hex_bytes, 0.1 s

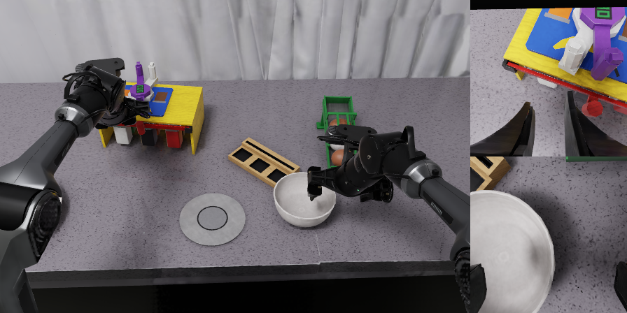R 204 653 584, -13 90 41, 99 14 0, 100. L -249 587 731, -16 77 61, 97 2 23, 29. Camera 726, 0 69 72, 100 0 0

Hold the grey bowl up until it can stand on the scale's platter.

7FC8007FE80080080000082185480A7ED822811BFA
